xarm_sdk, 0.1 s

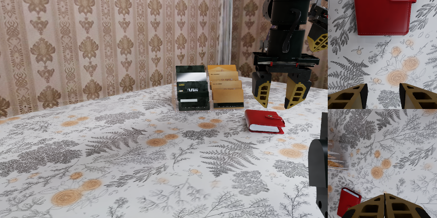R 256 -277 170, 45 8 -89, -57 -74 -35, 0. L 207 38 87, 4 -4 -100, -81 -59 -1, 36. Camera -8 536 228, 69 -65 -30, -69 -73 0
right.set_servo_cartesian([255.5, -276.8, 169.5, -158.3, -16.7, -43.9])
right.set_gripper_position(0)
left.set_servo_cartesian([206.8, 37.7, 86.9, -179.6, -3.5, -53.8])
left.set_gripper_position(325)

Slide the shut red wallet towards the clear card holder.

right.set_servo_cartesian([255.3, -276.9, 169.8, -158.2, -16.7, -43.9])
left.set_servo_cartesian([206.6, 41.3, 90.5, -179.5, -1.6, -53.3])
left.set_gripper_position(330)
